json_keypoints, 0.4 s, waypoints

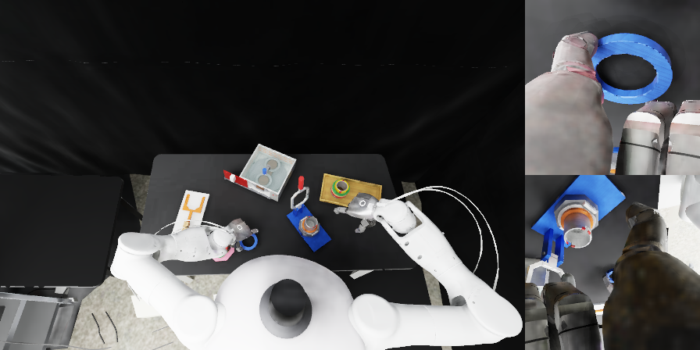R 345 -272 238, 0 0 -100, -74 -67 0, 83, tips -52 -54 197, -49 -150 196, -18 -80 94, 2 -80 88, 23 -81 82. L 322 134 21, -1 -1 -100, 79 -61 0, 76, tips -50 60 197, -51 151 197, -17 77 97, 3 78 91, 24 78 85. Camera 8 50 1295, 45 1 -90, 0 -100 -1
{"right": {"points": [344.9, -271.5, 357.5, 383.8, -237.3, 237.7, 307.0, -306.0, 237.4], "thumb": [-52.5, -54.3, 196.8], "index": [-48.8, -150.2, 196.3], "middle": [-18.3, -79.7, 94.0], "ring": [1.8, -80.4, 87.7], "little": [23.1, -80.9, 81.7]}, "left": {"points": [323.1, 134.5, 141.4, 360.2, 104.0, 21.4, 284.4, 163.0, 21.4], "thumb": [-50.1, 60.0, 197.4], "index": [-51.3, 151.2, 196.8], "middle": [-17.2, 77.3, 97.4], "ring": [2.6, 77.6, 91.5], "little": [24.0, 78.4, 84.9]}}

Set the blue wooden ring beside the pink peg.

{"right": {"points": [344.8, -271.6, 357.5, 384.9, -236.2, 237.7, 305.8, -306.9, 237.3], "thumb": [-52.4, -54.6, 196.9], "index": [-48.6, -149.8, 196.4]}, "left": {"points": [323.1, 133.7, 135.5, 360.4, 102.7, 15.1, 282.7, 164.0, 15.9], "thumb": [-50.2, 59.7, 197.4]}}
